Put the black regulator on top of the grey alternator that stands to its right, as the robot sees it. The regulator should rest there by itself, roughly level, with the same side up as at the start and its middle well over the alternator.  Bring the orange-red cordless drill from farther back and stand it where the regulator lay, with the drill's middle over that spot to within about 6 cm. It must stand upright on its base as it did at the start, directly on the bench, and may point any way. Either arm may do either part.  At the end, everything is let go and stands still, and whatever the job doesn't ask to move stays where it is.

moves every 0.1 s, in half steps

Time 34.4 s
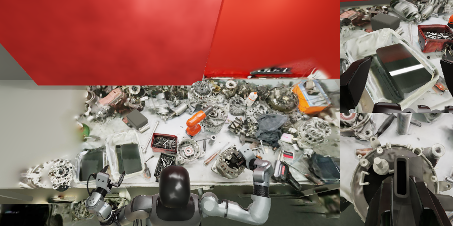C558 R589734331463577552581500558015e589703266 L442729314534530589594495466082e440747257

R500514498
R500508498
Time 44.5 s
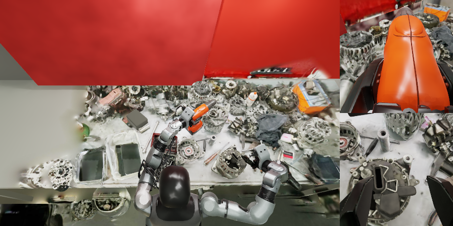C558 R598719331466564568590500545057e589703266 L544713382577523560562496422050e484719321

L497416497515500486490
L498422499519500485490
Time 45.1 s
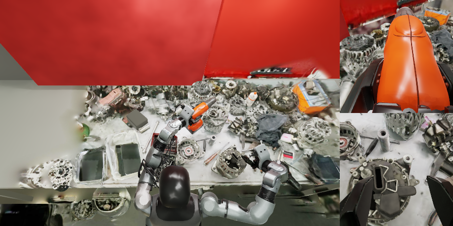C558 R598719331466564568590500545057e589703266 L544708382577519561563496422050e484717321

L503450497514502490490
L500476500507500496490
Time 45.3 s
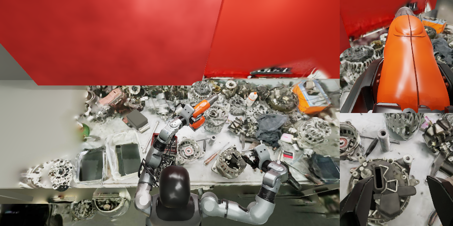C558 R598719331466564568590500545057e589703266 L544704382578514561562498421050e484716321

L497498503
L497504503
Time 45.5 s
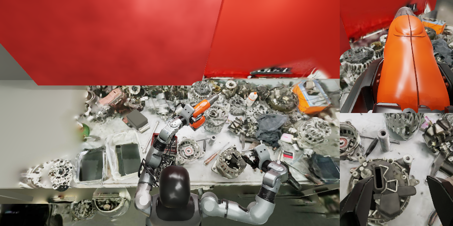C558 R598719331466564568590500545057e589703266 L544703382578513561562498421050e484716321

L497504503
L499504502
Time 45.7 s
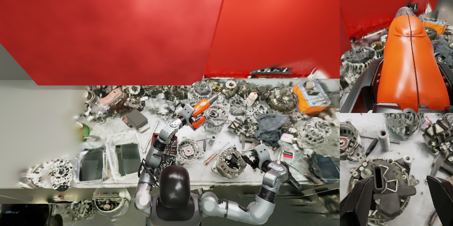C558 R598719331466564568590500545057e589703266 L544703382578513561562498422050e484716321

L500504500
L500504500
hold
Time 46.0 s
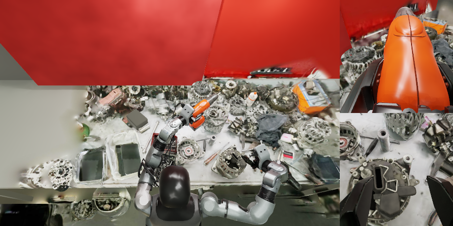C558 R598719331466564568590500545057e589703266 L544703382578513561562498422050e484716321

hold
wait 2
L500500475500510500490
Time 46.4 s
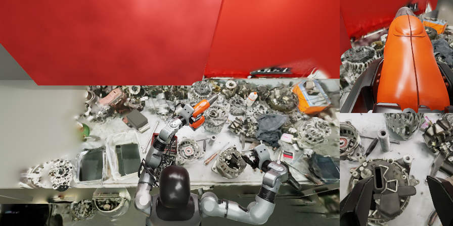C558 R598719331466564568590500545057e589703266 L544703382578513561562498422050e484716321

L500500451500518500490
L502500411500532500490
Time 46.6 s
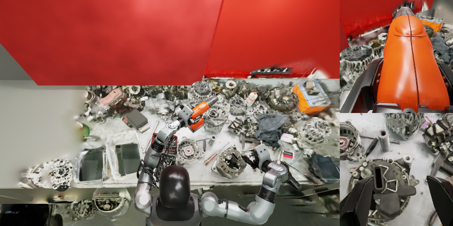C558 R598719331466564568590500545057e589703266 L543704380580514559560499420050e482718321

L507494383500542498490
L507490360500550498490
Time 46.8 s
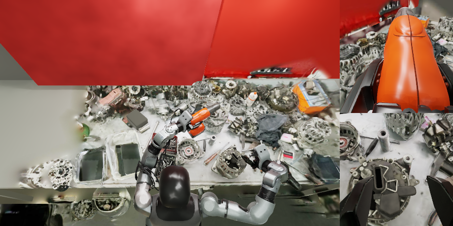C558 R598719331466564568590500545057e589703266 L543704368587514547548499412050e478722321

L505488352500552498490
L502492353500554498490
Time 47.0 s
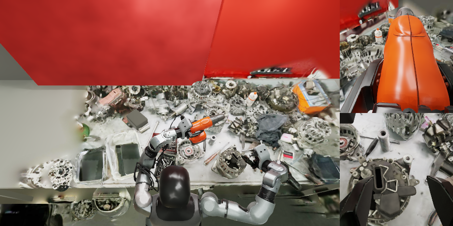C558 R598719331466564568590500545057e589703266 L543702354594513532533500405050e476724321

L498498356495552497490
L495502367493548498490e505524497
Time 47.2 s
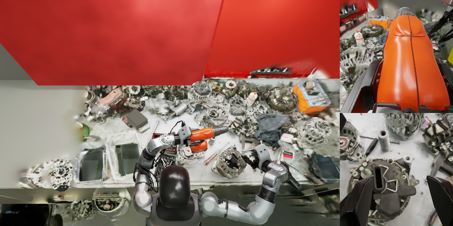C558 R598719331466564568590500545057e589703266 L543702341598513517517501401050e475726321

L494504371493544498490
L494510394493534498490
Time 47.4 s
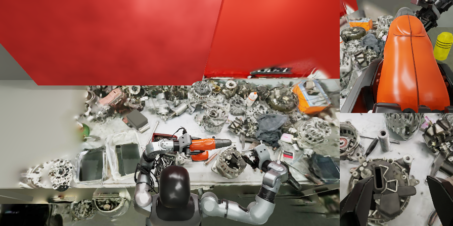C558 R598719331466564568590500545057e589703266 L543701328599513503503502400050e476728321

L493518415491526498490
L495538450490514501490e487536491
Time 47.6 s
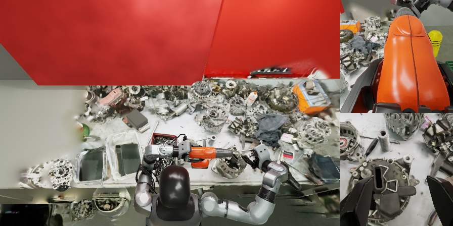C558 R598719331466564568590500545057e589703266 L542702320599512495494503400050e477730320

L497552472490508501490e470544487
L500570494490502501490
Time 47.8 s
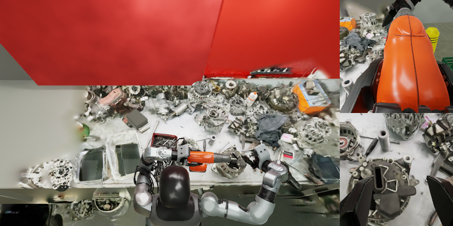C558 R598719331466564568590500545057e589703266 L541706318599514493493503400050e474732320

L505576503489502497490
L504576507490500494490
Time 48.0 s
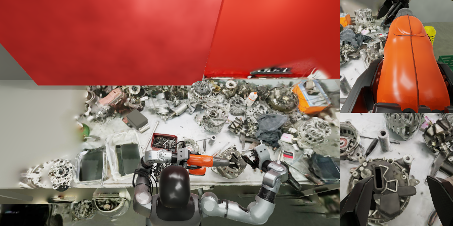C558 R598719331466564568590500545057e589703266 L541713316599514491490501400050e472738317

L504578515493496496490
L506570515493496496490
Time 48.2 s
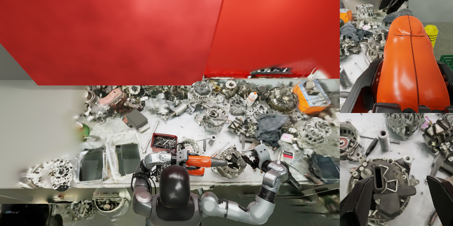C558 R598719331466564568590500545057e589703266 L541722318599515493493500400050e469745313

L506562507495500495490
L507548504495500495490
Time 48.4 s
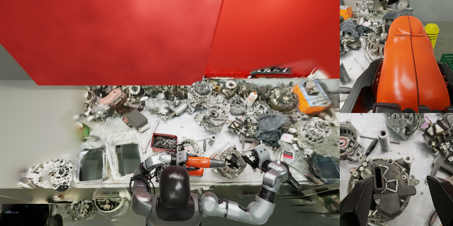C558 R598719331466564568590500545057e589703266 L541727318599514493493500400050e466748310

L507540502495500495490
L505530505493498496490
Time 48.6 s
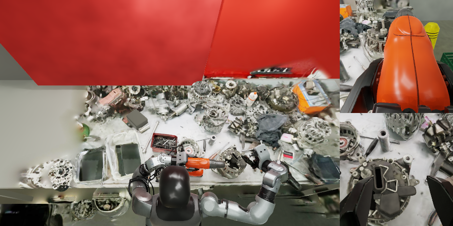C558 R598719331466564568590500545057e589703266 L541730318599515493493500400050e465750308

L505524503493500496490
L504514501493500496490
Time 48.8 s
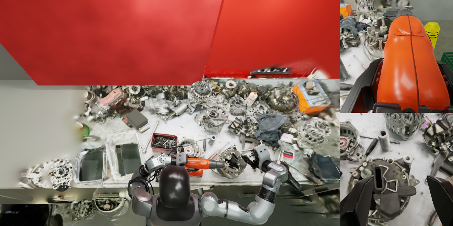C558 R598719331466564568590500545057e589703266 L541732318599514493493501400050e464750307

L505508503493500496490
L505506503491498496490
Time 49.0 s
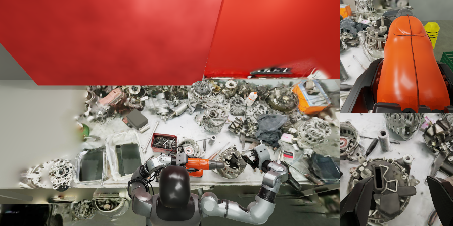C558 R598719331466564568590500545057e589703266 L541732318599514493492502400050e464751307

L503506503491498496490
L503506503489498497490
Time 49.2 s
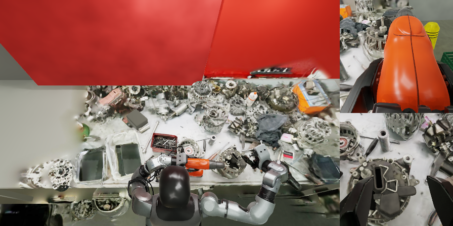C558 R598719331466564568590500545057e589703266 L541732318599514493492501400050e464751307

L503506503489498497490
L503504503493498498490
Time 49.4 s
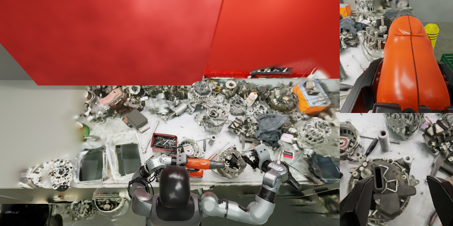C558 R598719331466564568590500545057e589703266 L542733318599513493493499400050e465752306

L501502504
hold
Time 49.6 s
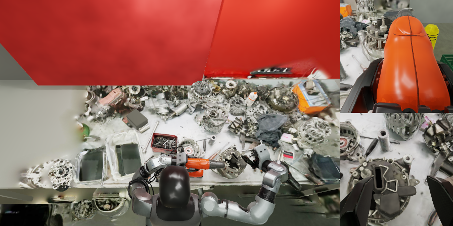C558 R598719331466564568590500545057e589703266 L542733319599513493493498400050e465752306

hold
hold
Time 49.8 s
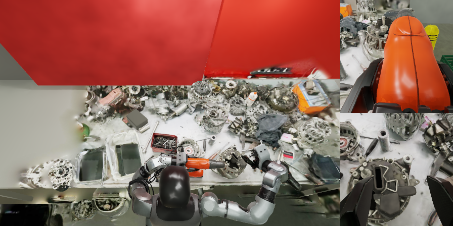C558 R598719331466564568590500545057e589703266 L542733319599512493493498400050e465752306

hold
hold
L500502500498500500533
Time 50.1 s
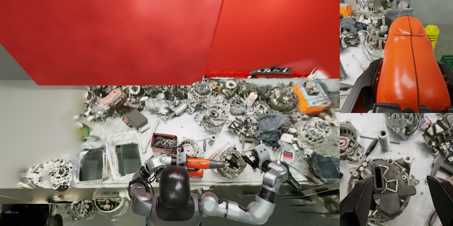C558 R598719331466564568590500545057e589703266 L542733319599512493493498400050e465752306

L500500500500500500533
L500518498496500507527
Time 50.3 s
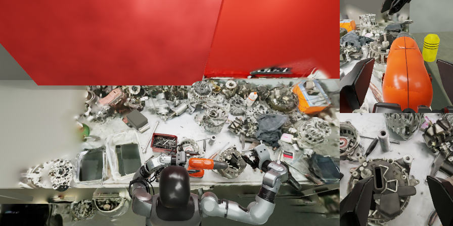C558 R598719331466564568590500545057e589703266 L542727319600504493493503400077e466752306

L500546498490500519508
L500536498491500515500
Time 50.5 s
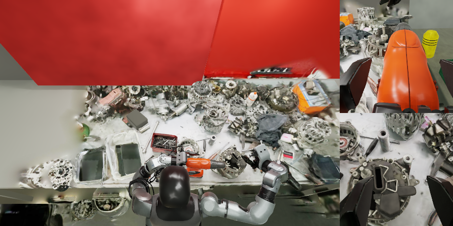C558 R598719331466564568590500545057e589703266 L542730318599508493493500400081e465752306

L498522500494500510500
L498512500
